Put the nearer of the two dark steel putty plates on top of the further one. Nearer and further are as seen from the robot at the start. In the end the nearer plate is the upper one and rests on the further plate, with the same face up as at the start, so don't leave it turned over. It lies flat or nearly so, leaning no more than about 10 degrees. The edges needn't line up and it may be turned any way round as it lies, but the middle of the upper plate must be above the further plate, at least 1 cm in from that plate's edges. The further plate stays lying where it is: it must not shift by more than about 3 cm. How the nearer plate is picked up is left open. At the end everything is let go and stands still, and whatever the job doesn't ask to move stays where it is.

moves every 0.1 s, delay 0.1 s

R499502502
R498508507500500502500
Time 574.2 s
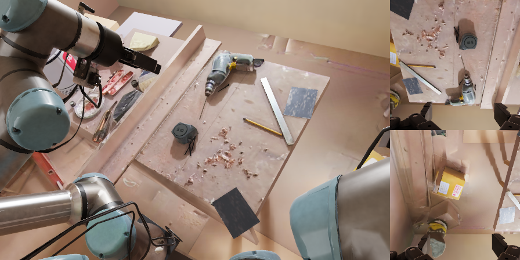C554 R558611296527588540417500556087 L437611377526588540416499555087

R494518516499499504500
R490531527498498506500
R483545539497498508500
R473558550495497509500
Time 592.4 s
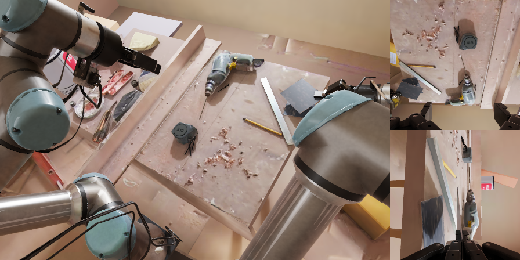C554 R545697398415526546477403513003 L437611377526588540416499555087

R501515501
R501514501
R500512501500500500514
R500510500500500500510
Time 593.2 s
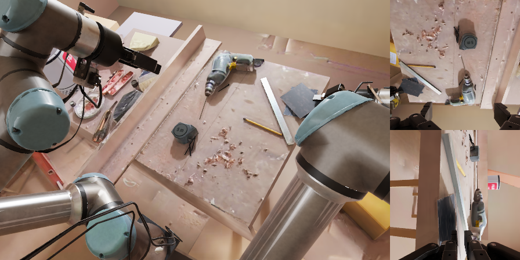C554 R544704399416532545472405515023 L437611377526588540416499555087

R496505502485500472514
R499504500484501470508
R504503499485501471506
R507502497486501473500
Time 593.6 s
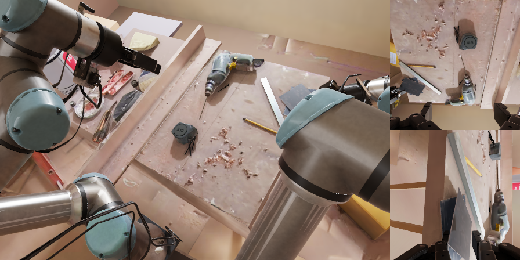C554 R543705399426556538451417527037 L437611377526588540416499555087

R511500495490501480505
R514499493494501487505
R516498492497500492506
R516498491499500496506
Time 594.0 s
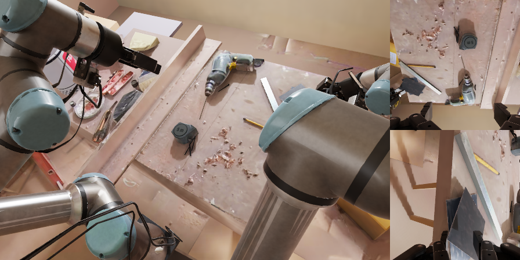C554 R546706398436569534439428533041 L437611377526588540416499555087

R515493492499500498518
R513489493500500499518
R512484494500500500540
R512480494500500500540
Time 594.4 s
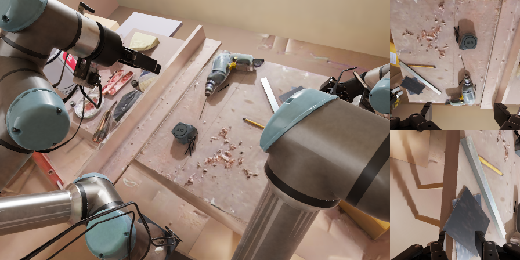C554 R549704396437570533438429534058 L437611377526588540416499555087

R512478494500500500532
R512477494500500500528
R510481495500500499517
R509481495
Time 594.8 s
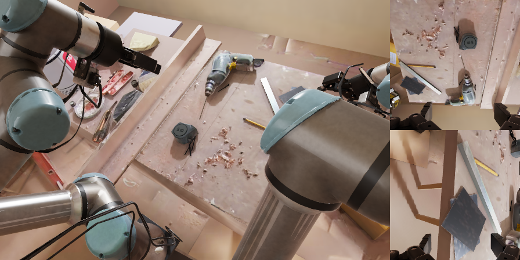C554 R552699395437570533438429534087 L437611377526588540416499555087

R509480495
R509478495
R509477495
R508480496
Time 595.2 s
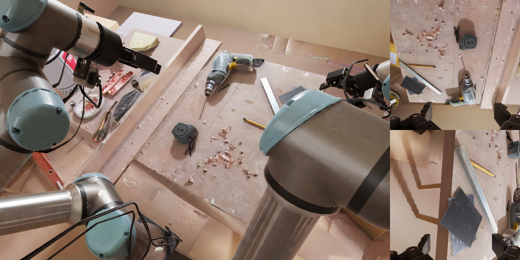C554 R553695394438571533438429534087 L437611377526588540416499555087

R506486497
R504491498
R502494499
R502496499
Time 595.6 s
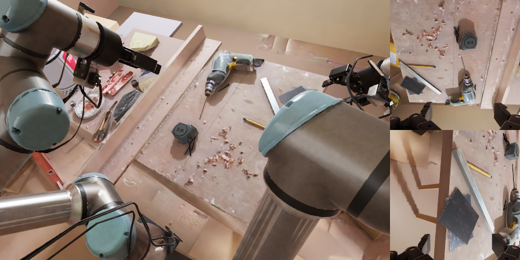C554 R555692393438571533438429534087 L437611377526588540416499555087

R501497500
R501498500
hold
hold
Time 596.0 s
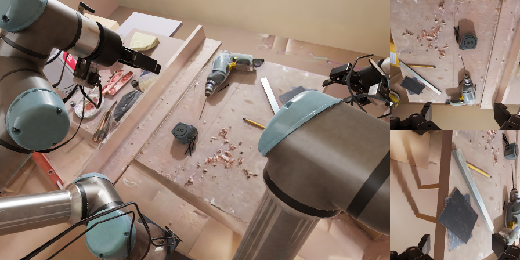C554 R555692393438571533438429534087 L437611377526588540416499555087

hold
hold
hold
hold
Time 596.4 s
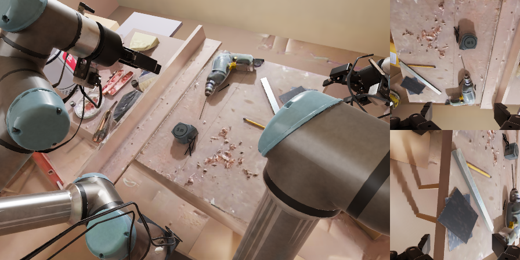C554 R555692393438571533438429534087 L437611377526588540416499555087

hold
hold
hold
hold
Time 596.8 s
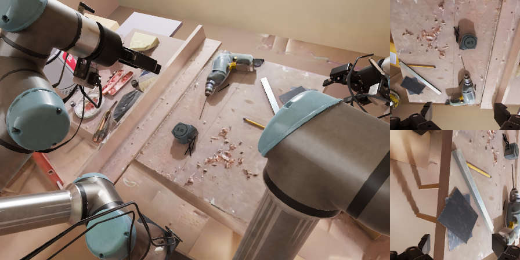C554 R555692393438571533438429534087 L437611377526588540416499555087

hold
hold
hold
hold
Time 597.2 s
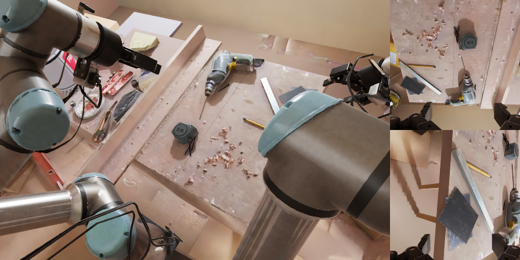C554 R555692393438571533438429534087 L437611377526588540416499555087

done
